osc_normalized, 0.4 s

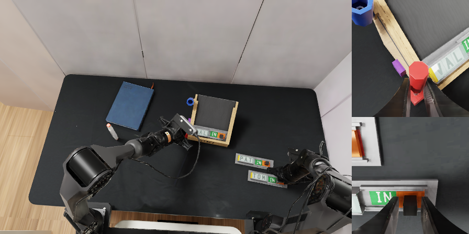R 184 -398 26, -10 2 -99, -17 -99 -1, 23. L 353 -5 104, 55 -52 -65, -69 -72 -1, 14. Camera -15 18 1012, 41 2 -91, 5 -100 1

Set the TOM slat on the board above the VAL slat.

[0.000, 0.002, -0.001, 0.000, 0.000, 0.001, 0.56, 0.000, 0.000, 0.000, 0.000, -0.002, -0.002, 1.00]
